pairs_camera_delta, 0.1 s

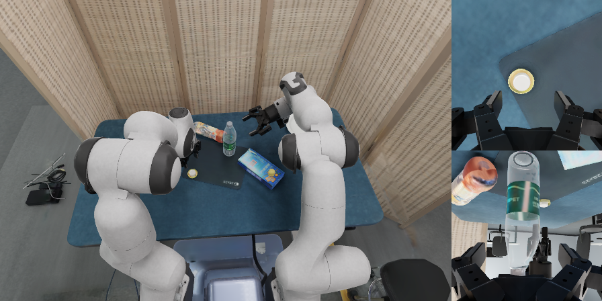R 100 -111 1227, -87 45 21, 29 80 -53, 85. L -161 46 1210, 2 56 83, 63 -65 42, 60. Camera 1128, 0 -57 -82

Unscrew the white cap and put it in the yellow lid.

R: position x=+0 y=+0 z=+0 rotation rx=+0.0 ry=+0.0 rz=-0.1 grip=+1 | L: position x=-2 y=+1 z=-18 rotation rx=-1.1 ry=-1.3 rz=+0.2
